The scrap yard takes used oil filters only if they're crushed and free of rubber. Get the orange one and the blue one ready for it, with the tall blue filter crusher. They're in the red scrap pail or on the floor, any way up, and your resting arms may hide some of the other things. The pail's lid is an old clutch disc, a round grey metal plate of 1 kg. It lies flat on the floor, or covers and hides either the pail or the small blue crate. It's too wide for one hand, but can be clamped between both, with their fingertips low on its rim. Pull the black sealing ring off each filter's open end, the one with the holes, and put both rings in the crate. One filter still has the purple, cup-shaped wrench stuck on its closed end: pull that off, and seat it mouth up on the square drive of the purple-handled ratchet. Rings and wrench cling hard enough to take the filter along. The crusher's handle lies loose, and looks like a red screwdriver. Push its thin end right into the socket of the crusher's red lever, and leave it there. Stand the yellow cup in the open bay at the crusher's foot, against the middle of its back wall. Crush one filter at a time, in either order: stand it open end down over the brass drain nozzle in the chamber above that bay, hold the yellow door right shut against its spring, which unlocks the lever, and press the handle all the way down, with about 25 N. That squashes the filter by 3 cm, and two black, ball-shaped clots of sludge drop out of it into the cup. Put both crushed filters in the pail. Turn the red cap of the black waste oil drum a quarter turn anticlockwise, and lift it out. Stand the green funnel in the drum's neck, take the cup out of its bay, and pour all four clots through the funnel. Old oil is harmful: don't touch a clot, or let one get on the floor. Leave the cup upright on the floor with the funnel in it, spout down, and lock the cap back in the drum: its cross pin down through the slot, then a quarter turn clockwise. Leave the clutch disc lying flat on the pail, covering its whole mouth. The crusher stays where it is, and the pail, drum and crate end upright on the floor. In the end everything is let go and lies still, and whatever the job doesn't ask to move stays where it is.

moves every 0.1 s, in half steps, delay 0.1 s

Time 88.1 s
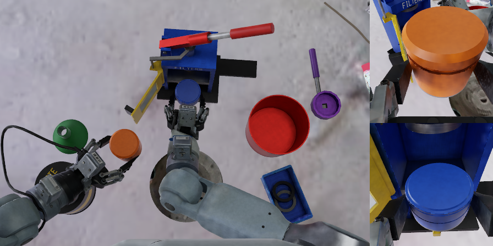C579 R502794332506546588600500493067e575735228 L468765293568547557564500423066e366660221

R498496498
R498496498
R498496498
hold
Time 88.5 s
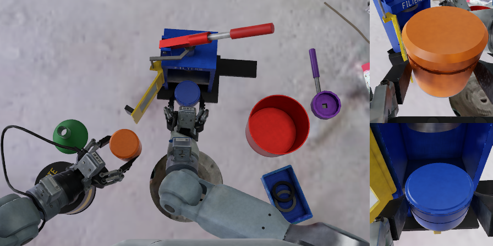C579 R502794332506546588600500493067e576735227 L468765293568547557564500423066e366660221

hold
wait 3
R515500494494500501490
R531500488488498501490
R566496476478498500490
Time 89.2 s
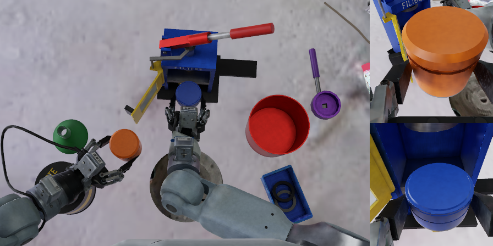C579 R504794331506549587600500493067e579734227 L468765293568547557564500423066e366660221

R588494462468498502490
R606488458462498502490
R608484458460498503490
R612480461462498502490 L509508509500494500490
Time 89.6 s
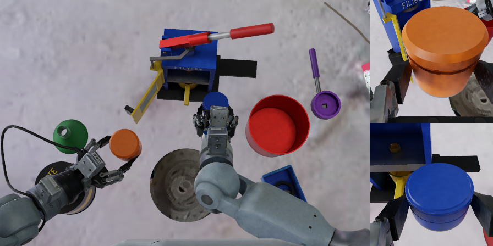C579 R526795321504573568600499496067e599726223 L468765293568547557564500423066e367662221

R612482459462498502490 L516514518500488500490
R614484461462498502490e583442485 L539528538500478500490
R616484461462498500490 L553544556500468500490
R613498467464498500490 L566548571502462498490
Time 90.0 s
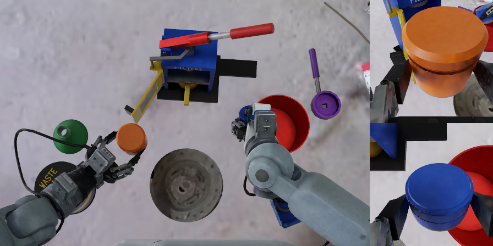C579 R546794312501589546600500498067e614716221 L472771299559548565574500432066e370673219

R608512472468498500490e571428524 L565552577500458500490
R567542490482500498490e542454533 L567554579500456500490
R535566510494500497490 L569554579502458500490
R502584504 L567558577500458502490
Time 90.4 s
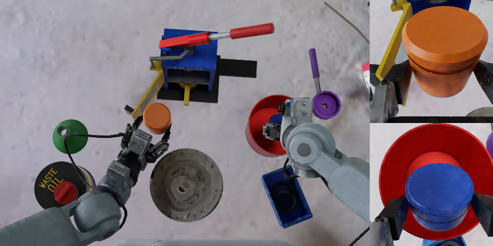C579 R562799308501596529600499499067e625706224 L486782314536547580591501458066e387704217

R509586507 L563560575500458502490
R507584507e488510534 L556550566500464502490
R507582507e488506540 L545546555498470502490
R509568507 L527532541500480502490
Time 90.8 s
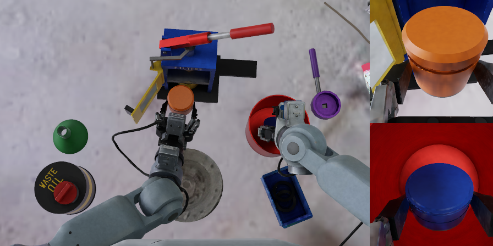C579 R562817310500596528600500499067e621710229 L500793329510548587599501488066e415728219

R507554505 L515520526500488502490
R504530502 L502510514500494502490
R506512499e501496512 L503500508
R504502500e505494509 L500498504
